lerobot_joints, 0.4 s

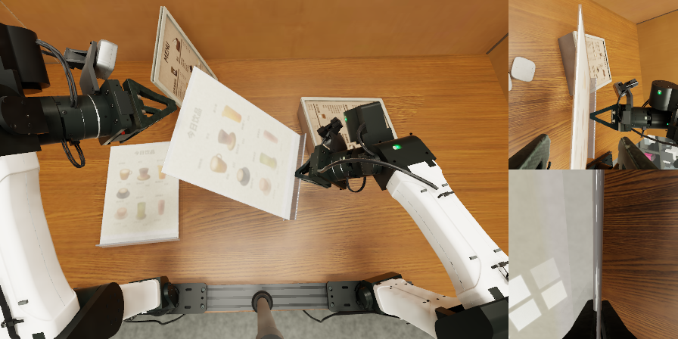R joints 14 83 65 -54 -37 32, 270 -79 189, 11 65 -75, -15 -74 -66, 4. L joints 9 89 118 -90 49 -10, 307 173 406, 44 -69 -57, -10 -67 74, 45. Camera 67 29 793, 34 0 -94, -1 -100 0
{"right_j1.pos": 13.7, "right_j2.pos": 82.8, "right_j3.pos": 65.1, "right_j4.pos": -53.7, "right_j5.pos": -37.3, "right_j6.pos": 31.6, "right_grip.pos": 4, "left_j1.pos": 8.6, "left_j2.pos": 89.1, "left_j3.pos": 118.1, "left_j4.pos": -89.6, "left_j5.pos": 48.6, "left_j6.pos": -10.5, "left_grip.pos": 48}

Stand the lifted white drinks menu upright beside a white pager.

{"right_j1.pos": 13.8, "right_j2.pos": 82.2, "right_j3.pos": 65.2, "right_j4.pos": -53.4, "right_j5.pos": -38.7, "right_j6.pos": 31.7, "right_grip.pos": 0, "left_j1.pos": 8.6, "left_j2.pos": 89.1, "left_j3.pos": 118.1, "left_j4.pos": -89.6, "left_j5.pos": 48.6, "left_j6.pos": -10.5, "left_grip.pos": 49}
